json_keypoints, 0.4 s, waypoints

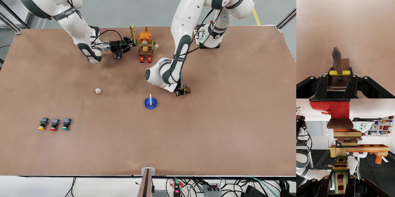R 125 -92 152, 2 98 21, -100 2 -2, 31. L 436 282 12, 3 79 -62, 100 -3 1, 39. Camera 826 28 928, -33 -2 -94, 0 100 -2
{"right": {"points": [122.8, -208.9, 126.7, 150.8, -92.3, 152.7, 99.5, -91.0, 151.8]}, "left": {"points": [431.6, 187.3, 85.9, 465.2, 280.5, 12.1, 406.3, 282.6, 11.4]}}

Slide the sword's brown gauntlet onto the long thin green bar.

{"right": {"points": [122.8, -208.9, 126.5, 135.0, -91.9, 152.2, 115.0, -91.5, 151.8]}, "left": {"points": [430.2, 187.7, 145.9, 444.4, 281.3, 71.5, 424.0, 282.0, 71.3]}}
